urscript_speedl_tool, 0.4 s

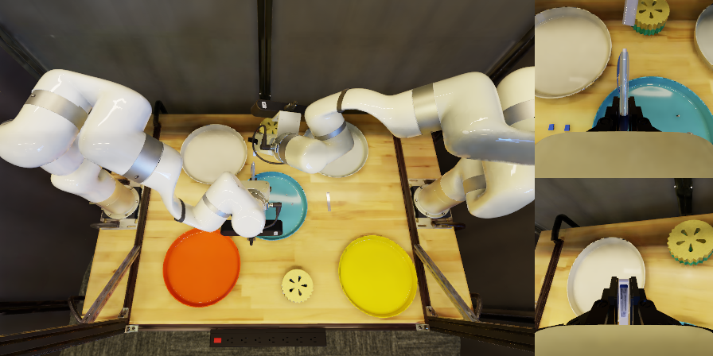R -23 784 444, -43 71 56, 90 41 17, 10. L -41 881 333, -1 79 61, 100 1 0, 10. Camera 1015, 0 93 37, 100 0 0

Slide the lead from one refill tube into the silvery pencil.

speedl(in_tool([-0.039, 0.110, -0.024, -0.18, -0.29, 0.02]), a=5) # right
rq_move(243) # right
speedl(in_tool([0.000, 0.000, 0.000, 0.00, 0.00, 0.00]), a=5) # left
rq_move(244) # left
